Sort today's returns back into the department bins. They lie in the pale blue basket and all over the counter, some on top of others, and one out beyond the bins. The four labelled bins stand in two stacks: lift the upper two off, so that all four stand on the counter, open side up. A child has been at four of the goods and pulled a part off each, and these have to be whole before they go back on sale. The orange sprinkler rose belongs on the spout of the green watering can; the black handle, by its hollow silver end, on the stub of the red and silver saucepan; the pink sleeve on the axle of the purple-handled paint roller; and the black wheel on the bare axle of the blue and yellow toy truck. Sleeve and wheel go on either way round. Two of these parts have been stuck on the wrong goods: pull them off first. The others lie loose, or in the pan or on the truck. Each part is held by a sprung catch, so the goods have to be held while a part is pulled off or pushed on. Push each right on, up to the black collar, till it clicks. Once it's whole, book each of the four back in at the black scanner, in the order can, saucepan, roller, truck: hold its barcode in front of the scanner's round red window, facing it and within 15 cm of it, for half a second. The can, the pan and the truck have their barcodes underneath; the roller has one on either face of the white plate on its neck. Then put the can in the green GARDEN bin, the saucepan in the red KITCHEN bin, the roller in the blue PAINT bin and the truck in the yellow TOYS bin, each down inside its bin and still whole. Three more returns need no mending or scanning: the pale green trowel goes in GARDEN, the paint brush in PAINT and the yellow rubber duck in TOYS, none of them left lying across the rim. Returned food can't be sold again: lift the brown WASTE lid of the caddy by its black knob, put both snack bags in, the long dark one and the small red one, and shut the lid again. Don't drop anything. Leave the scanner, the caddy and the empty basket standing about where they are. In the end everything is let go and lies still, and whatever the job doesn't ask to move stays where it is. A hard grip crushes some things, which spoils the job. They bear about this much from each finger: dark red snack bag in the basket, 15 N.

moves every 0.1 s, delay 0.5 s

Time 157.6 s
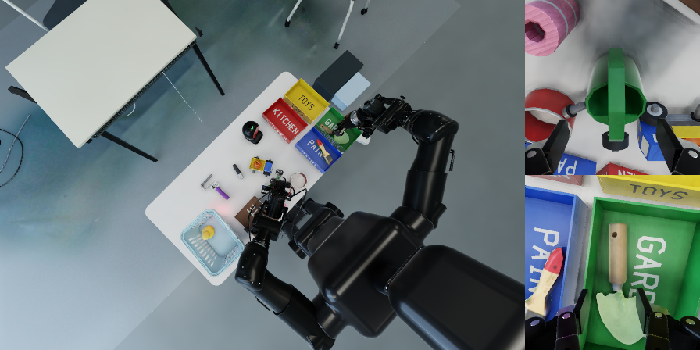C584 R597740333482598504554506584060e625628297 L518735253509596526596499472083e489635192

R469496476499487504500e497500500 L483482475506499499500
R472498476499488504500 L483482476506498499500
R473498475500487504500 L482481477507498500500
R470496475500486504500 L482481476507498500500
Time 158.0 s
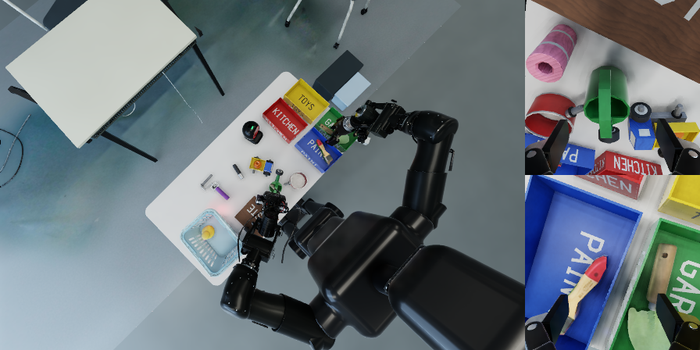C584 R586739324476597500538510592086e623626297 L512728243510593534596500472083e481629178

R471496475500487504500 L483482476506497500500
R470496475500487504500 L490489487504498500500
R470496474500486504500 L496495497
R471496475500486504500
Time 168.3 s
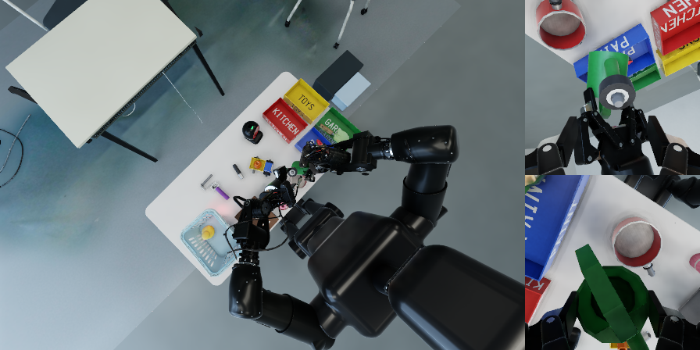C584 R551716280485599500476497403069e597601278 L532695267554571545532532411068e487620185

Le504495502
hold
hold
hold
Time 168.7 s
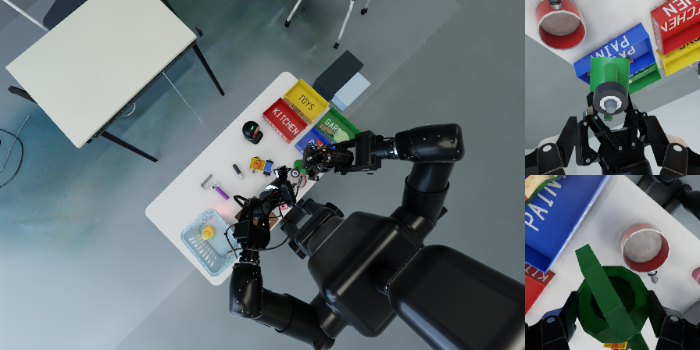C584 R553715282486599503488501401069e599601279 L532695267554572545532532411068e488620186

hold
hold
hold
hold
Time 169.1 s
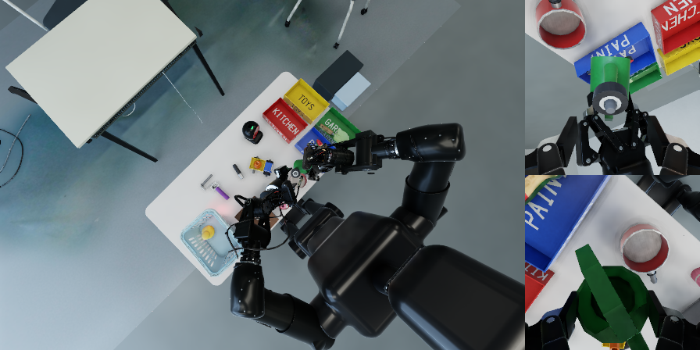C584 R553715282485599503489501401069e599601279 L533695267554572544531532411068e489619186

hold
L503506502500499499500
L505512504
L505510501
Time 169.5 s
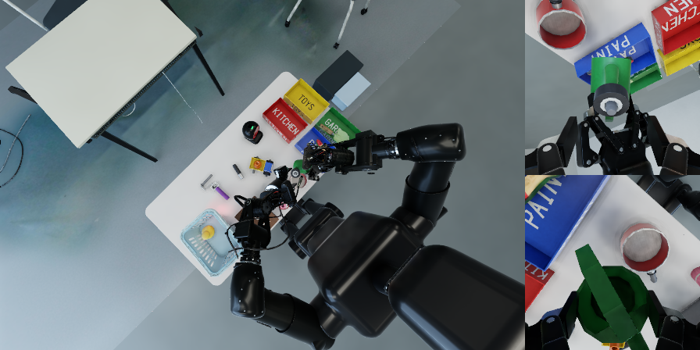C584 R553715282485599503489501401069e599600279 L532695267554572544532532411068e489619186

L505509502
L505509504
L506510503
L504506501e505499506
L503505501e506498506
L503504503
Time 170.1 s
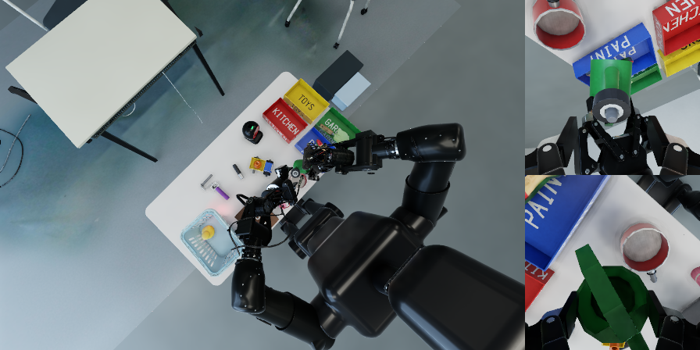C584 R553715282485599503489501401069e599600279 L534698269554571545533532411068e489621188

L504505504
L505506503
L504506502
L502504500500500499460
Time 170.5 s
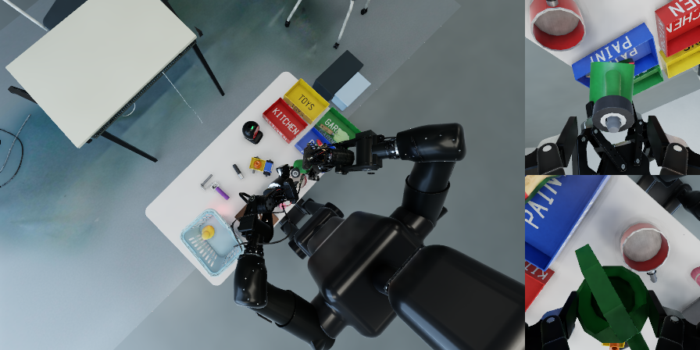C584 R553715282485599503489501401069e599600279 L536700270554571545533531411068e490622190

L500502500500499499460
L500502499499500500460
L500501499499500500460
L500501499500500500460
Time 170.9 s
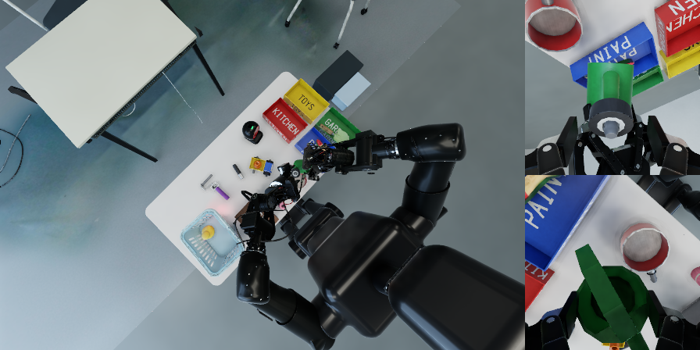C584 R553715282485599503489501401069e599600279 L537702271554571545533532411068e492622192

L500501499500500500460
hold
hold
hold
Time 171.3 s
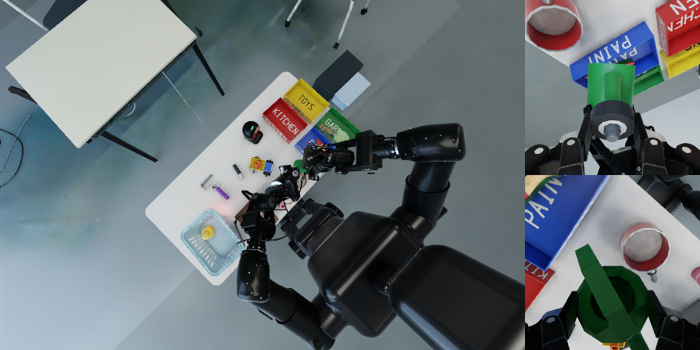C584 R553715282485599503489501401069e599600279 L537702272554571545533532411042e492623193

hold
L499500499499496498490
L499499499498493497490
L499497499497492496490
L499496499498492496490
L498495498498492497490
L499495498498492497490
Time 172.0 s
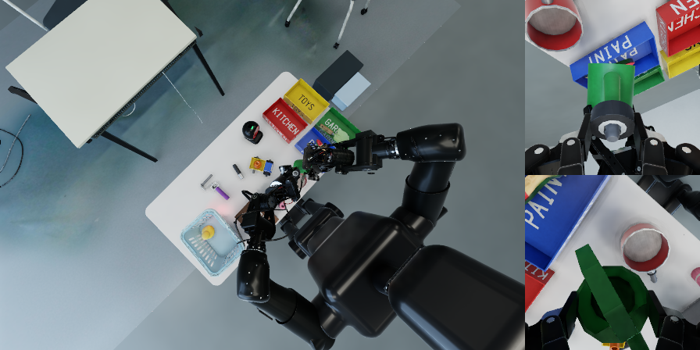C584 R553715282485599503489501401069e599600279 L538702271554571546534531411042e492623192

R501501502 L499493499498492496490
R501501502 L498492499498492496490
L498491499498492496490
L498491499498492497490
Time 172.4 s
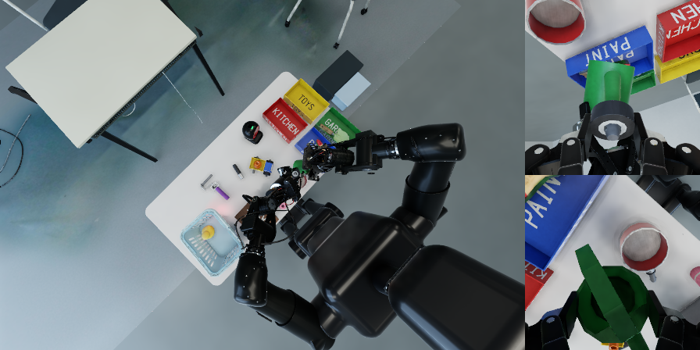C584 R553714282485599503489501401069e599600279 L537702271553569549545526415042e490623190

L499494500499495498490
L499493500
L499492500
L498491499
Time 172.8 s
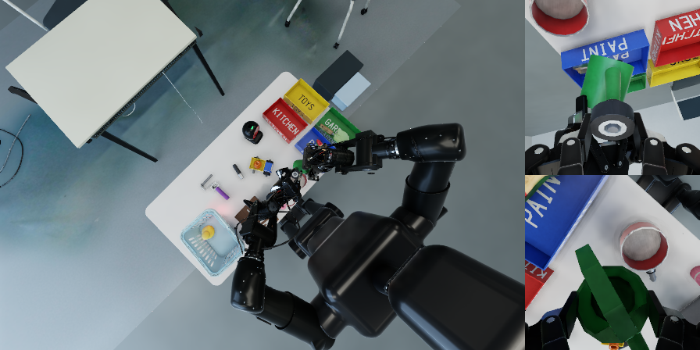C584 R553714282484599503489501401069e599600279 L537700270550568553557520420042e489621188

L499492499
L499491499
L499491499
L498491499
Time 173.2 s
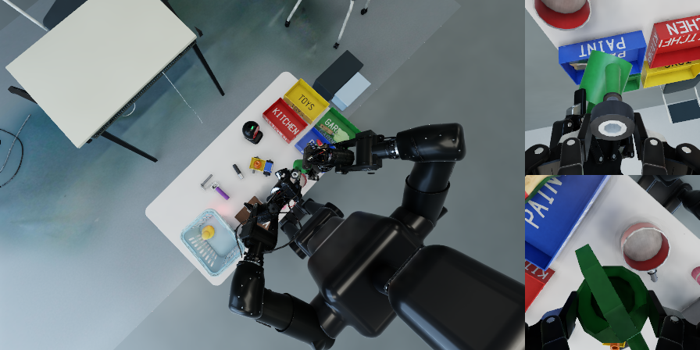C584 R553715282485599503489501401069e599601279 L536698270549568554562517423042e488620186

L498492499
L499494500
L500496500
L501497500
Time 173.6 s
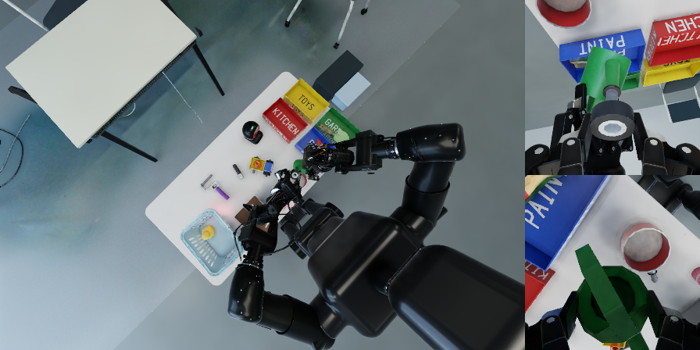C584 R553715282485599503489501401069e599601279 L536695269549568554562517423042e488618185

L501498501
L501498501
L501498501
L500498501
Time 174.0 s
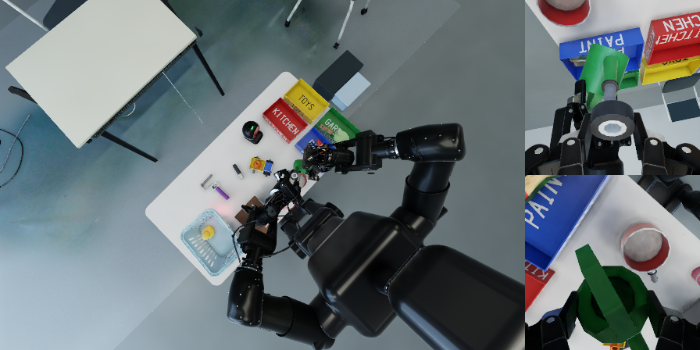C584 R553715282485599503489501401069e599601279 L535693269549568554562517423042e488617183

hold
hold
hold
L488508499498496500490
L475517497495492500490
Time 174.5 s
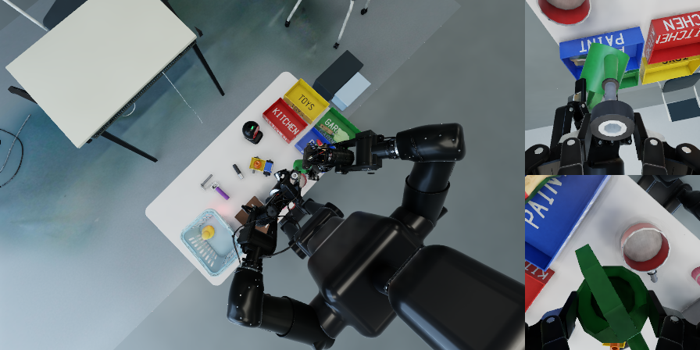C584 R553715282485599503489501401069e599601279 L535693269549568555562517423042e487617183

L467523495493489501490
L478515497495492500490
L479515497496493500490
L473520496494491500490
L467524494493489501490
L479515496496493500490
